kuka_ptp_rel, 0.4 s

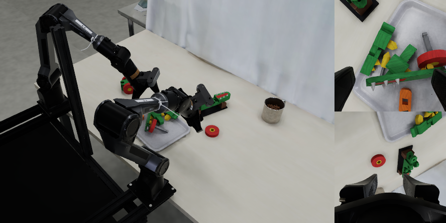R joints -7 58 -26 11 23 26, 256 -246 159, 61 17 -77, 29 86 42, 48. L joints -58 102 -60 13 27 -1, 239 -38 109, 33 -33 -88, -89 -43 -17, 100. Camera -424 -796 967, 52 52 -68, 71 -70 0

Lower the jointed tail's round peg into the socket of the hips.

R: PTP_REL {A1 6.25, A2 17.80, A3 -5.82, A4 20.34, A5 -0.22, A6 20.91}
R: GRIP(46.2)
L: PTP_REL {A1 0.03, A2 -0.07, A3 0.03, A4 0.00, A5 0.02, A6 0.04}
